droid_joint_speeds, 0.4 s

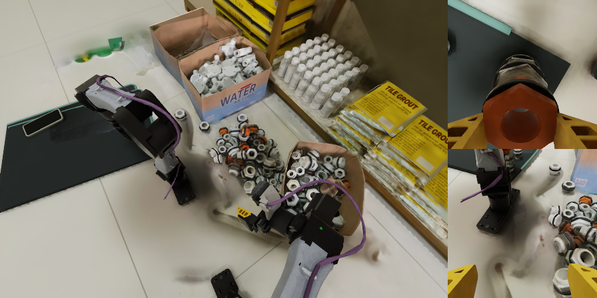R joints 23 80 63 -68 -63 -83, 161 0 225, -31 84 -45, 94 34 -1, 66. L joints 116 78 61 -75 9 96, -70 431 133, 15 4 -99, 34 -94 1, 42. Camera 33 -87 784, 22 41 -89, 89 -46 1

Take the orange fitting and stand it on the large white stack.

[0.00, 0.00, 0.00, 0.00, 0.00, 0.00, 0.28, 0.00, 0.00, -0.01, 0.00, 0.00, 0.00, 0.61]
